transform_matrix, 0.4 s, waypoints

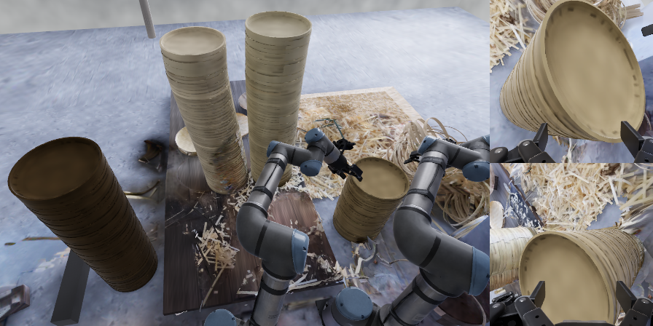R 433 -648 397, 39 39 -83, -57 -61 -55, 87. L 462 -409 343, -26 -65 -71, -70 -38 60, 88. Camera -244 202 1320, 67 -11 -74, -16 -99 0
right matrix: 0.725 -0.566 0.393 0.433 -0.689 -0.609 0.393 -0.648 0.017 -0.555 -0.832 0.397; gripper: 0.087
left matrix: 0.661 -0.704 -0.260 0.462 -0.657 -0.376 -0.653 -0.409 0.362 0.603 -0.711 0.343; gripper: 0.088

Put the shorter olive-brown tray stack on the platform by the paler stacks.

right matrix: 0.755 -0.552 0.353 0.435 -0.655 -0.613 0.442 -0.645 -0.028 -0.565 -0.824 0.368
left matrix: 0.699 -0.669 -0.254 0.467 -0.634 -0.414 -0.654 -0.418 0.332 0.618 -0.713 0.340
